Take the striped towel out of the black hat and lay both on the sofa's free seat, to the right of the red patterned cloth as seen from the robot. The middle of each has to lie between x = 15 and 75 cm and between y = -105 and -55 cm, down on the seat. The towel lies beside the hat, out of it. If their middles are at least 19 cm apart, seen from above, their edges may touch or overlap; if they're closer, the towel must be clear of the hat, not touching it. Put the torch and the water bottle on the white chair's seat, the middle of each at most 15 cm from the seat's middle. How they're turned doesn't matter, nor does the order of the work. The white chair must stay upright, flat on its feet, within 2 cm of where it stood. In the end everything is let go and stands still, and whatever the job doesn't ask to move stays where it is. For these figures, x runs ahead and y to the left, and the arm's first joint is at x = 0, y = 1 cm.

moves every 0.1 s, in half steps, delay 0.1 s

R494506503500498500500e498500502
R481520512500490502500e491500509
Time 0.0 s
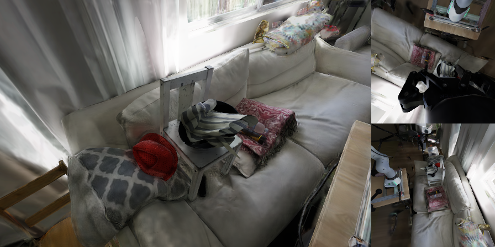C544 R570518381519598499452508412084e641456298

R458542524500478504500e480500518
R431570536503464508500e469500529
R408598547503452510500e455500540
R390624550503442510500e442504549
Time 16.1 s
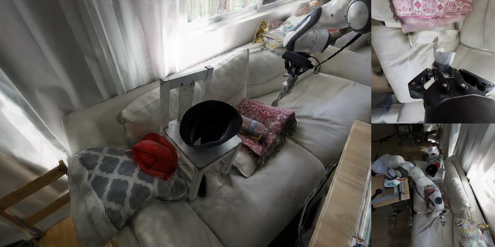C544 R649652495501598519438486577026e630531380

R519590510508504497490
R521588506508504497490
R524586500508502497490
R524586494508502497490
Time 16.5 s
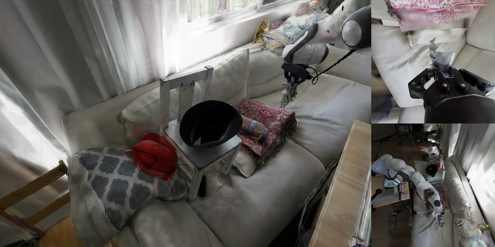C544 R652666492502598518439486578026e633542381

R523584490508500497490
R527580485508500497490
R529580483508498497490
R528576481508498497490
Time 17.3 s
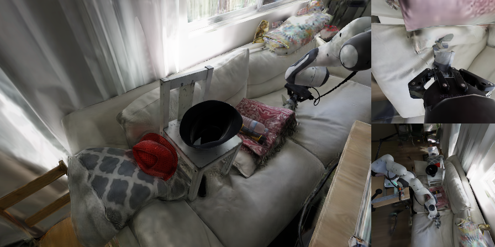C544 R661691482502598518441486579026e639558378

R514546495508496497490
R512538499508496497490
R510534499508496497490
R510530499508496497490
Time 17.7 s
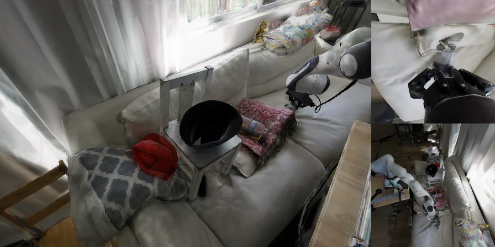C544 R663698479502598519441486579026e641564377

R508528499508496497490
R506524499506496497490
R506520499506498495490
R508520499506498495490e515520491
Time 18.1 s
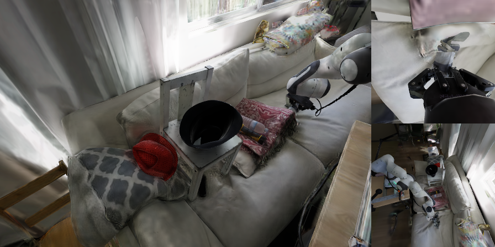C544 R664702478501598520441485579026e642568375

R508520499506498495490e515520491
R510522495504498496490
R510518495
R508516495503500494490
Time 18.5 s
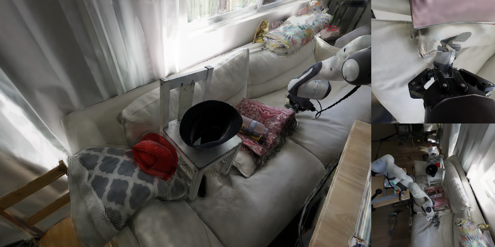C544 R664703478500598521440483578026e644569375

R508516495501500494540
R508514495501500494540
R508514495501500494540
R506510497501500494536
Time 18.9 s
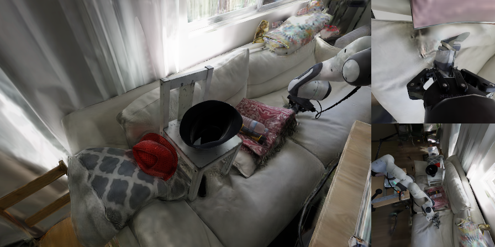C544 R665704477500598521440484578042e644570374

R502504504503500494527
R499500506504500496519
R497496506502500498511
R494496505
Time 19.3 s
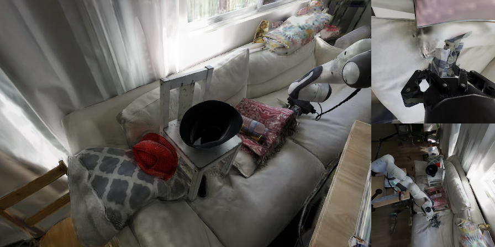C544 R666705477503598522439484578069e644571374

R494496503
R496498500
hold
hold
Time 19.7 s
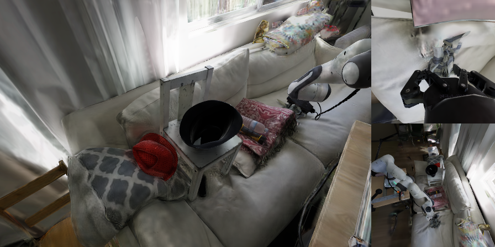C544 R665705478503597522439484578070e644571374

R502500496
R502500496
R502500496
R502500496
R502500496
R502500496
R502500496
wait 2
R499468492
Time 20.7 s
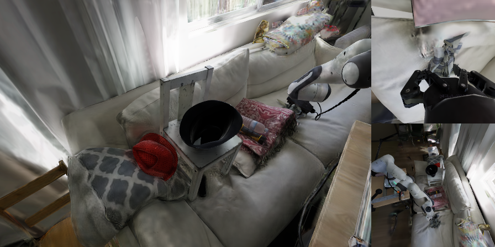C544 R665705477503598522439484578070e644570374

R497436484
R490390475
R479354464
R463344451492484501500
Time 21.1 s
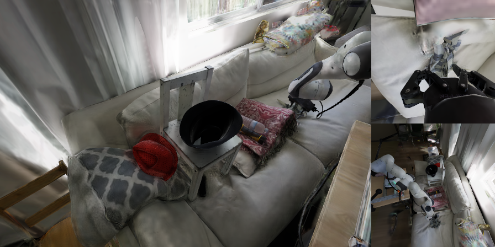C544 R667695479506597525440483578070e642559378

R453354430484472499500
R445378407476460496500
R443392407475452492500
R440392419475446490500
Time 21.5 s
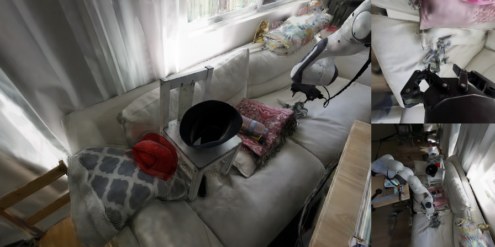C544 R661676475505598520430489570070e638535381

R443388429475442488500
R446386437475442488500
R446386441475442488500
R446390441477442488500
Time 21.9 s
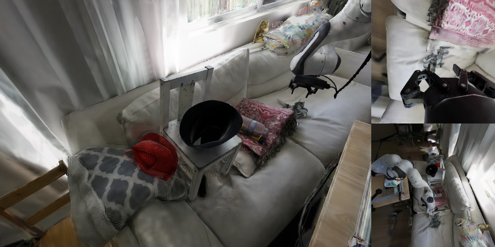C544 R653662468508599512414501550070e632519378

R446394441477442490500
R446404439477444490500
R446412439479446490500
R446420439485450491490
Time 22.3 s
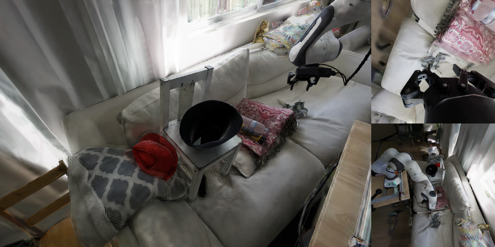C544 R645649461512599504404511527070e627506374

R444424437489454493490
R439432431491456495492
R437434427494456497500
R437438429496458496500
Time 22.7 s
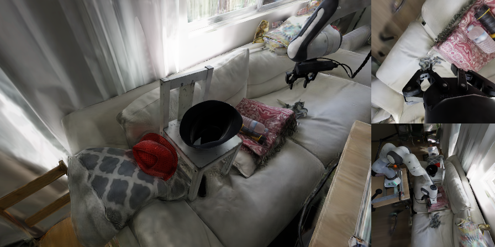C544 R637641453516599503401515507059e622496367

R437440431500458498500
R435444432502458498500
R436448434502460498500e474436438
R436450434502460498500
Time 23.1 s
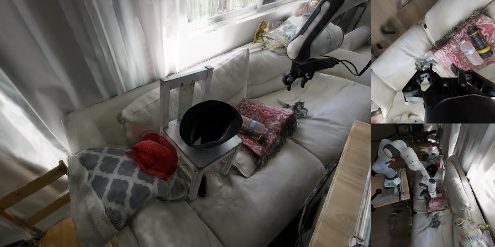C544 R627635442517598504402518491059e618487360

R434448436502458498500
R434450438502458498500
R434448438502460498500
R434448440504460498500
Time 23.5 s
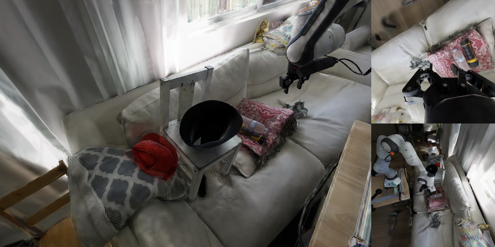C544 R617631432519598506405520475059e614481352

R434448442504460500500
R432450440504460500500
R432450440504462500500
R432452442504462500500
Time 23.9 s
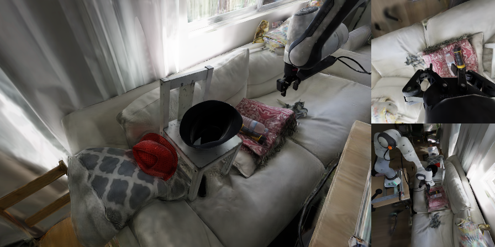C544 R608626422520598509412522458059e612475344

R428452442504464500500
R426454442504464500500
R426454442504466500500
R426456442506466499500
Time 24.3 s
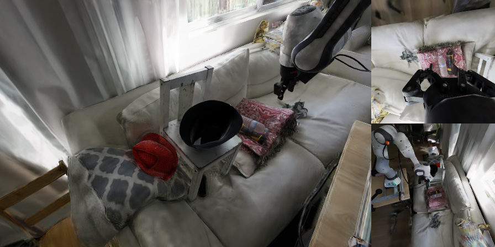C544 R598622412520597512421523444059e612470336

R429456444510466499500
R429458444512466499500
R427460444516466499500
R425460445518466500500
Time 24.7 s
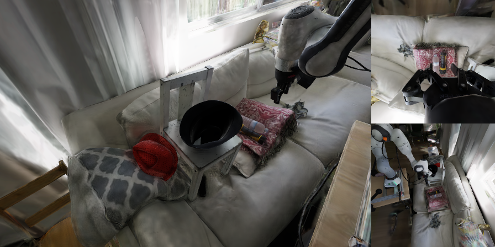C544 R589618402520596520432528433059e612466329

R423462445520466500500
R423462445520466500500
R421464447520466500500
R421464449522466500500
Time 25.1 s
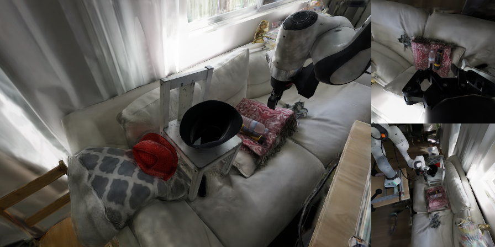C544 R578616392518593532445536425059e613464322

R423464451522466498500
R425464453524468496500
R425462453524468496500
R421462453524468496500
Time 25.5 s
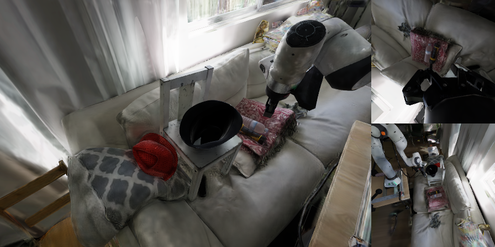C544 R568614382513590542458544420059e613462317

R419462453526466496500
R419462453526466496500
R419464453526466496500
R417466451526466496500
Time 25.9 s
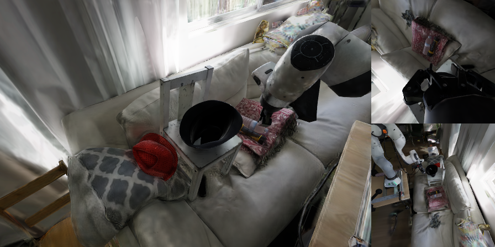C544 R558612372507585553473552419059e612462313

R415470454528466495500
R413472454528466495500
R407480454528464495500
R404490457528464495500
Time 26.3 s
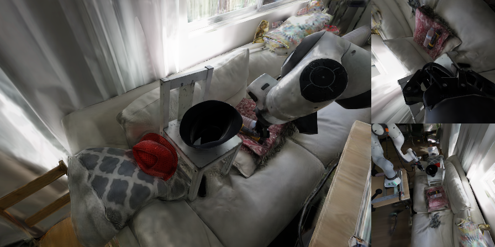C544 R549610362500579562488561422059e610462309

R400504459528464495500
R398518461528464495500
R418516477522474496500
R420522481520476498500
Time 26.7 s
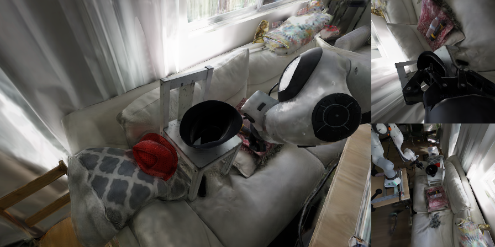C544 R539611354491572569502569428059e604464305

R424524485518478498500
R424522485518478498500
R437516488514482499500
R439516490514484499500
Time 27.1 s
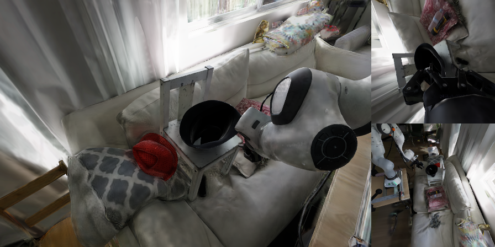C544 R534615350486568572509573432059e597467302

R443512491512486501500
R445512491512486501500
R447510491510488501500
R449508493510488501500
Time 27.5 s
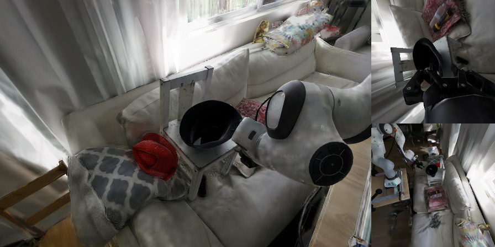C544 R531618349483566573513575435059e593470300

R449508493510488501500
R451508492510488501500e470522481
R453508492510490501500
R457504494508492501500
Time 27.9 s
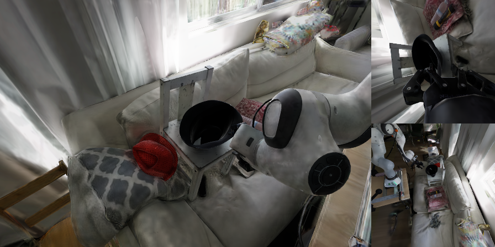C544 R528619347481564574516577438059e591471299

R460500500506494503500
R464498503506496503500
R467496507506496503500
R469494507506496501500
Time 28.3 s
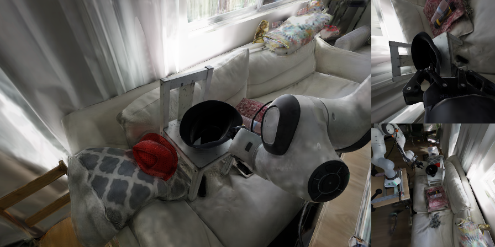C544 R527620346480564575517577439059e589472298

R468496505504496502500
R472496503
R482500502
R492500501
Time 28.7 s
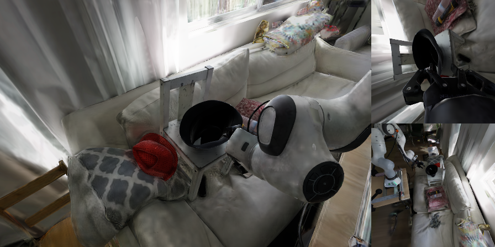C544 R524619347478562575516578440059e589473297

hold
hold
hold
hold
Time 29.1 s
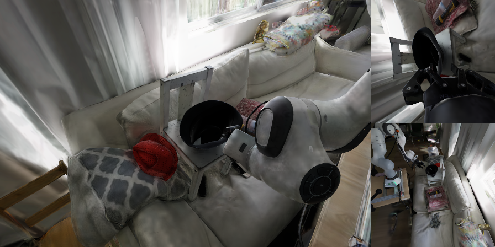C544 R523620347478562575517579440059e587474297

hold
R494518521
R486536543500504498500
R484544550500506500500
R481558558498506500500
R479566560496504500500
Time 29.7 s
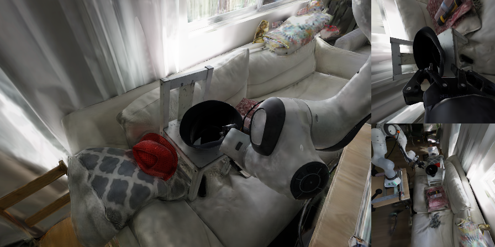C544 R522622353479560577517580443059e584477298

R481568556492504503500
R483566554490504503500
R486554539490504503500
R488544527490504503500
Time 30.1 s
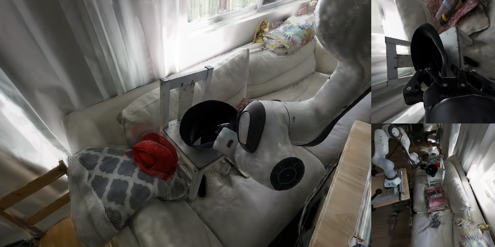C544 R520629361480560578518580443059e578483300

R491532513492504503500
R494522503492504505500
R498518498490504505500
R500514496490504505500
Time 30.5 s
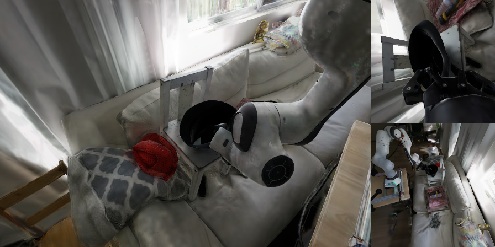C544 R518631363480559578517580443059e576485301

R500514496490502503500
R502514498490502503500
R502512500492502503460
R502508502496502502460
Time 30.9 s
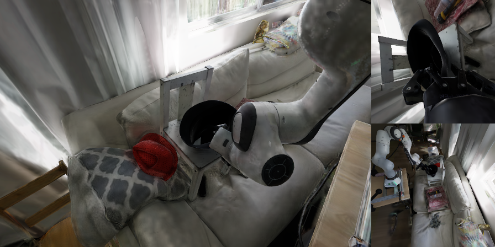C544 R518632363480562576516579441057e575486302

R500506502498502500460
R500502498500500500460
R498502498500500500460
R500500498500500500470
